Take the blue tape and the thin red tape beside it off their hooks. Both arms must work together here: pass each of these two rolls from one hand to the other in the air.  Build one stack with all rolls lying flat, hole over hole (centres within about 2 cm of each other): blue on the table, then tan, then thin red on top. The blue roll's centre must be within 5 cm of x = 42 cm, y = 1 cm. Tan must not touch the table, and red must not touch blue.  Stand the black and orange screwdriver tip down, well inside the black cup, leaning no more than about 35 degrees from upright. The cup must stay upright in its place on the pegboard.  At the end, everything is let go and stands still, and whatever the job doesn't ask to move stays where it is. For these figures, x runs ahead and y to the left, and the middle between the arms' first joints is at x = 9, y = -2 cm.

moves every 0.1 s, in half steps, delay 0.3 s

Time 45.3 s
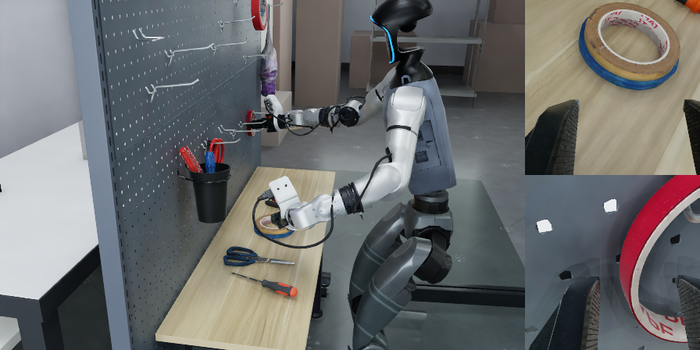C521 R492611661412520542546518587031e570590617 L514634530478543588590475535042e567597494

hold
R500498500500500500469
R500498500500500500469
R500498500500500500482
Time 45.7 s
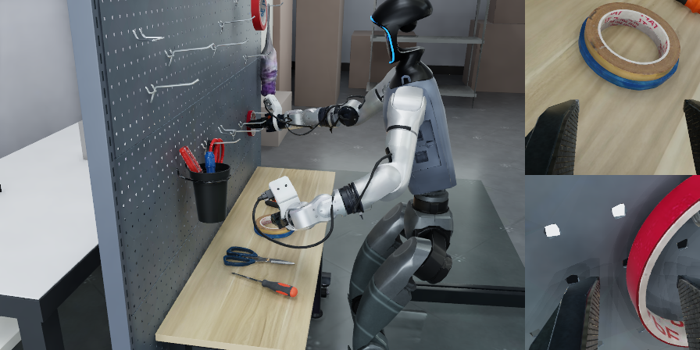C521 R492611661411520542545518587031e570590617 L514634530478543588590475535042e567597494

hold
hold
hold
hold
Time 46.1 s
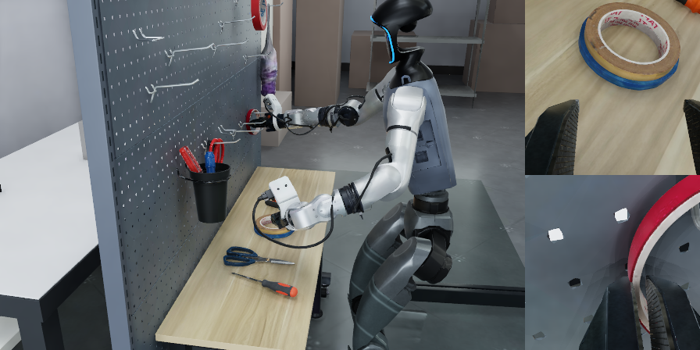C521 R491611661411520541545518588005e570590617 L514634530478543588590475535042e567597494

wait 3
R522498496500496500496 L500500500500500500489
R542492492500492500496 L500500500500500500489
R558478482498484504496 L500500500500500500493
R564470476496478503496
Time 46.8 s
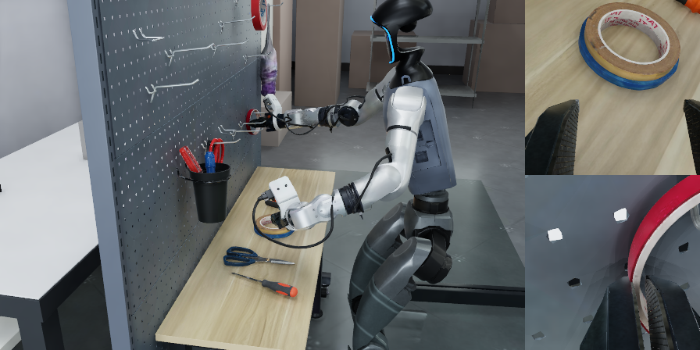C521 R492611661411521541545517588005e571591617 L514634530478543588590475535040e567597494

R544470484497484505496
R547468483497484505496
R557476484497484505497
R560482488498486504497
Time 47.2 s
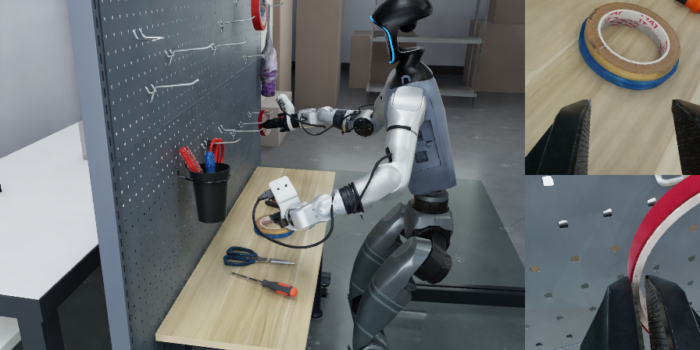C521 R503611659409522534538516591004e584598619 L514634530478543588590475535032e567597494

R558478482496488507497
R564482476496486507497
R568484476496488507497
R548486457496480512497
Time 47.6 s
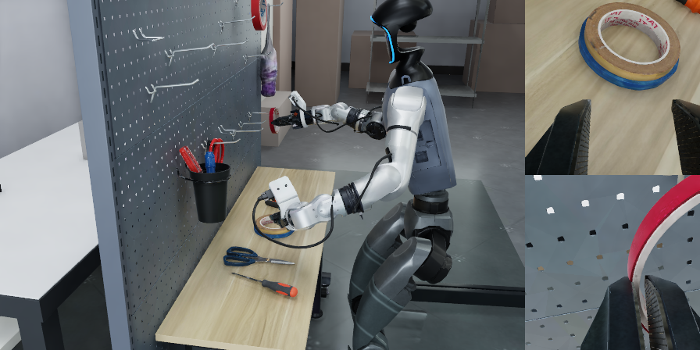C521 R512608655406522525529517594004e594601620 L514634530478543588590475535032e567597494

R534490441496476516497
R526498439496476516497
R524500434495474518497 L501498507502500496500
R523504429495472518497 L502494514503498490500
